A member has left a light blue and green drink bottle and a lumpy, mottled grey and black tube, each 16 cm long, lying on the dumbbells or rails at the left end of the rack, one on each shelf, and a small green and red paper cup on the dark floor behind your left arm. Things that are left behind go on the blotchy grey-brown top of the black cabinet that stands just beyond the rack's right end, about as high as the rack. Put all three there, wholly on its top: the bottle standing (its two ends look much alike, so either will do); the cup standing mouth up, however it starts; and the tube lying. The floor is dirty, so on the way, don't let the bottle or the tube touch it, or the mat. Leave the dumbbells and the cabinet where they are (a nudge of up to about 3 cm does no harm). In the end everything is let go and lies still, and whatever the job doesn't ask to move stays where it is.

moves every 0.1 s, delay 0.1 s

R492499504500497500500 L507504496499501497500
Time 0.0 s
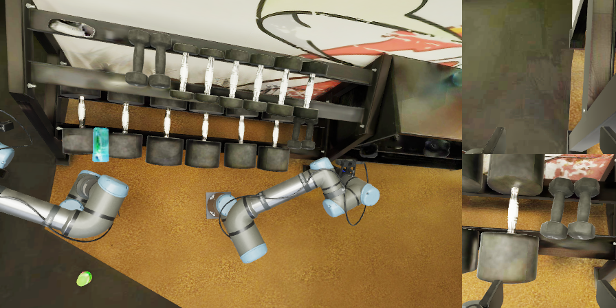C571 R687784302497587549600501506088 L340821337496588547600501507088

R484497508500495499500 L514507492499501495500
R468494516501489499500 L528513484498503489500
R458492520501486498500 L537517479497504486500
R443491526502480498500 L549522471496505481500
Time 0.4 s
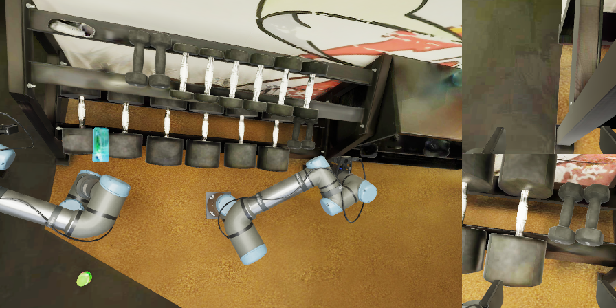C571 R680783306493587549599500514088 L347824333505589545600492504088

R435490529503478498500 L555525468496505479500
R429490529504475498500 L560524465496505477500
R429490527504475499500 L561523465496506477500
R428490524504474499500 L562520464496506476500
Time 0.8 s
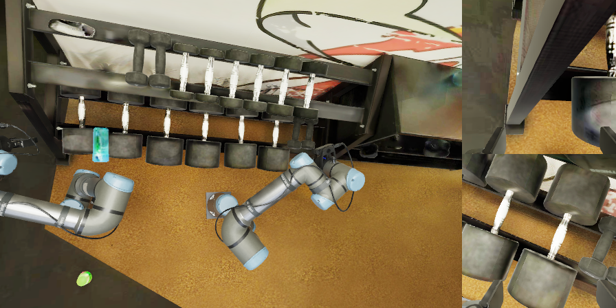C571 R656779316482585549591496541088 L367833321532586539594465499088

R428490523505473499500 L562518464496506475500
R426490520506472499500 L563514465497506474500
R426490518506472499500 L564512465498507474500
R425490515507472500500 L563507470501506474500
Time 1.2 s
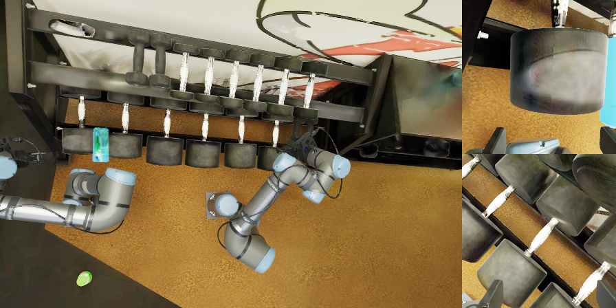C571 R629776324466583545571491569088 L390839308561573531578437494088

R426490514507471500500 L562504474503504474500
R424490511508470501500 L551498487507500477500
R425490509508469501500 L541496496509497481500
R425490506508469501500 L525494503508496488500
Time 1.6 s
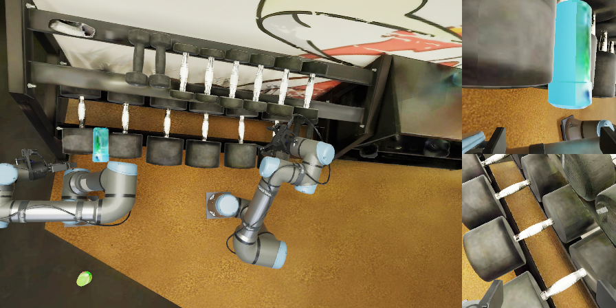C571 R602772329450579537541484590088 L411840300582548532554417488088

R425491505508469501500 L516496503506496492500
R424493506509469501500 L506497502503498497500
R424496507509469501500 L502499501
R424499509510470500500
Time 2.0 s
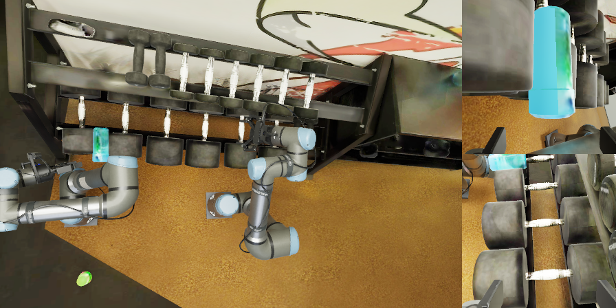C571 R574769332437575523504474597088 L417838301584538538546413484088

R425501509510472500500
R425503510510474500500
R426505509510475500500
R428507508511477500500
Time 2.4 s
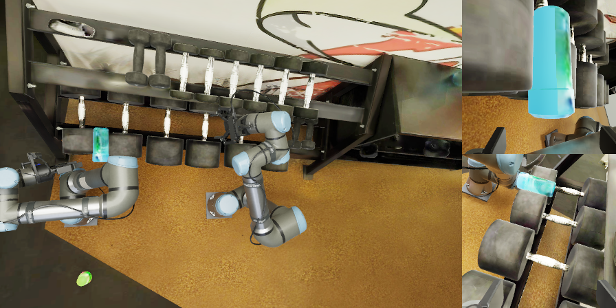C571 R546769335432573508471462588088 L417838301584538538546413484088

R431507507511479500500
R442507505509483500500
R451506503508486500500
R467503501506491501500
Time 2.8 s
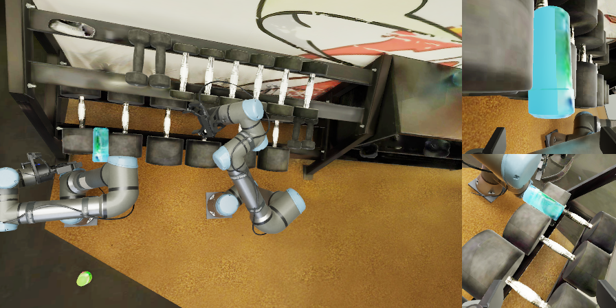C571 R523772337431572500450452572088 L417838301584538538547413484088

R475502500504493500500
R489502500502497500500
R495501500
hold
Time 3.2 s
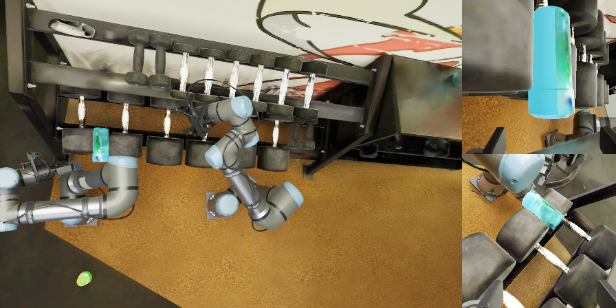C571 R515773338431572498445449566088 L417838301584538538547413484088

hold
hold
L507502502
L514504505500499500500
L525508510
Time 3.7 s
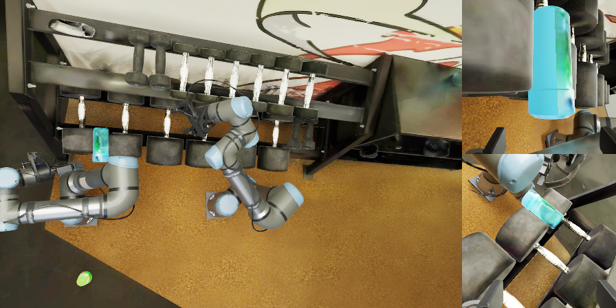C571 R515773338431572498445449566088 L418839302584538538547413483088

L530510513499498499500
L533513514
L532513514
L526512512
